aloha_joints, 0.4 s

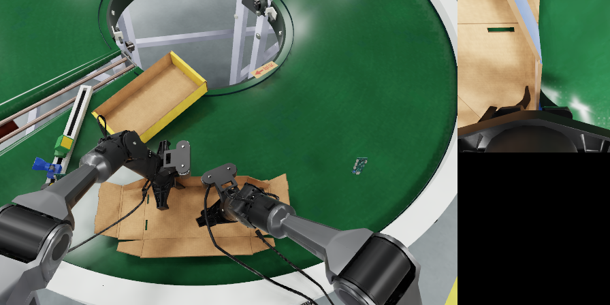R joints 42 106 -61 -11 31 27, 301 -44 17, 31 14 -94, -42 91 0, 82. L joints -21 116 -76 -35 49 91, 363 69 29, 4 -46 -88, 100 2 3, 9. Camera -2 2 850, 48 -6 -88, -2 -100 5
[-0.369, 2.024, -1.332, -0.605, 0.860, 1.589, 0.11, 0.734, 1.858, -1.070, -0.187, 0.539, 0.477, 0.99]

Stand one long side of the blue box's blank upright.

[-0.368, 2.038, -1.367, -0.608, 0.882, 1.581, 0.00, 0.733, 1.869, -1.038, -0.233, 0.524, 0.482, 1.00]
